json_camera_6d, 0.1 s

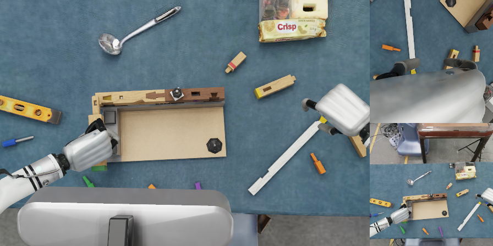R 311 -13 936, -28 16 94, -66 -74 -7, 44, tips 3 94 124, -9 132 148, -17 78 93, -35 75 87, -51 83 81. L -219 24 975, -6 -35 93, 99 -13 2, 31, tips -1 89 121, 19 118 150, 18 81 75, 34 84 73, 51 87 68. Camera 1136, 0 -15 -99
{"right": {"position": [0.311, -0.013, 0.936], "rotation": [-0.692, 0.647, -0.320, -0.664, -0.744, -0.070], "gripper": 0.044, "thumb": [0.003, 0.094, 0.124], "index": [-0.009, 0.132, 0.148], "middle": [-0.017, 0.078, 0.093], "ring": [-0.035, 0.075, 0.087], "little": [-0.051, 0.083, 0.081]}, "left": {"position": [-0.219, 0.024, 0.975], "rotation": [-0.114, -0.928, -0.354, 0.992, -0.128, 0.016], "gripper": 0.031, "thumb": [-0.001, 0.089, 0.121], "index": [0.019, 0.118, 0.150], "middle": [0.018, 0.081, 0.075], "ring": [0.034, 0.084, 0.073], "little": [0.051, 0.087, 0.068]}}

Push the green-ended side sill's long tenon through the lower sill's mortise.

{"right": {"position": [0.311, -0.013, 0.936], "rotation": [-0.691, 0.648, -0.319, -0.665, -0.744, -0.069], "gripper": 0.042, "thumb": [0.003, 0.094, 0.124], "index": [-0.009, 0.132, 0.148], "middle": [-0.017, 0.078, 0.093], "ring": [-0.035, 0.075, 0.087], "little": [-0.051, 0.083, 0.081]}, "left": {"position": [-0.205, 0.035, 0.989], "rotation": [-0.059, -0.930, -0.363, 0.998, -0.066, 0.004], "gripper": 0.000, "thumb": [-0.001, 0.088, 0.122], "index": [0.019, 0.118, 0.150], "middle": [0.018, 0.080, 0.075], "ring": [0.034, 0.084, 0.073], "little": [0.051, 0.087, 0.068]}}
